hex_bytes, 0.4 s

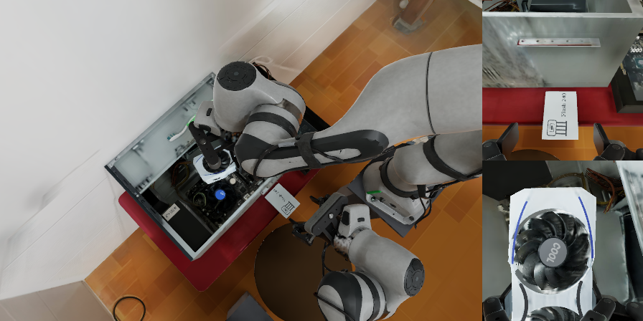R -26 811 224, -6 99 -15, -49 11 87, 81. L 175 879 85, -45 77 45, 71 0 71, 86. Camera 997, 0 97 26, 100 0 0

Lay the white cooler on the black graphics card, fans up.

5E681365F7BB807AD78D38008008008008008000A7
